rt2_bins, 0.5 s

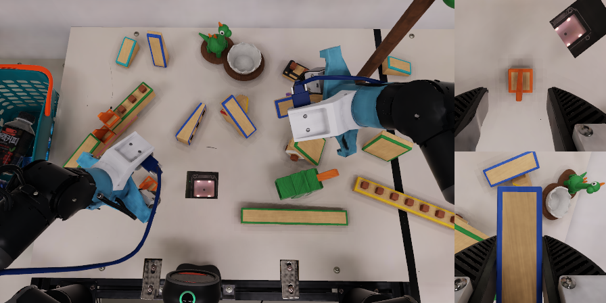R 362 -152 176, 43 35 -83, 80 28 53, 31. L 227 157 63, 20 -17 -97, -64 -77 0, 56. Camera 117 -22 690, 28 1 -96, 1 -100 0

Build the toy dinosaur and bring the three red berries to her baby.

0 128 128 128 128 128 128 255 132 125 110 128 128 128 99
